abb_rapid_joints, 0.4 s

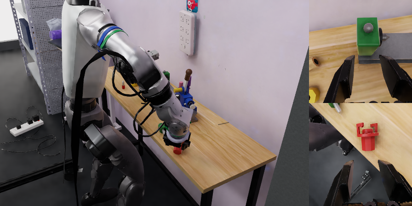R joints -34 -76 86 23 56 -11 35, 194 -249 59, 17 47 -86, 82 -56 -14, 39. L joints -7 34 -13 -5 -47 37 18, 289 209 84, 71 1 -70, 1 -100 0, 38. Camera -87 -875 585, 28 83 -48, 95 -32 0
T_ROB_R: MoveAbsJ [-33.6,-76.2,86.0,22.6,55.7,-11.5,35.4], vmax, fine, tool0;
T_ROB_R: g_MoveTo 38.8;
T_ROB_L: MoveAbsJ [-6.7,33.6,-13.3,-4.9,-47.0,36.6,17.9], vmax, fine, tool0;
T_ROB_L: g_MoveTo 38.0;

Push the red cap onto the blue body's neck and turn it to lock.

T_ROB_R: MoveAbsJ [-29.6,-70.9,85.8,26.0,51.3,-19.8,24.6], vmax, fine, tool0;
T_ROB_R: g_MoveTo 38.7;
T_ROB_L: MoveAbsJ [-6.1,33.7,-13.6,-5.1,-46.8,36.4,17.6], vmax, fine, tool0;
T_ROB_L: g_MoveTo 38.6;
